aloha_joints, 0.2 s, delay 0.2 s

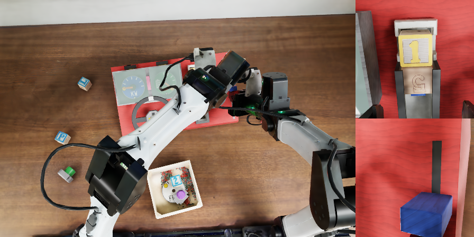R joints 4 98 48 3 -23 6, 414 -156 75, 60 44 -67, 29 -90 -33, 0. L joints -45 121 110 -54 -27 -43, 415 -52 159, 57 6 -82, 10 -99 0, 54. Camera 34 36 895, 36 -2 -93, -4 -100 1
[-0.786, 2.113, 1.918, -0.941, -0.466, -0.743, 0.54, 0.064, 1.706, 0.832, 0.045, -0.405, 0.098, 0.00]

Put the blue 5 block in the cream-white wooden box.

[-0.747, 2.165, 1.984, -0.902, -0.478, -0.693, 0.56, 0.064, 1.706, 0.832, 0.045, -0.405, 0.098, 0.00]
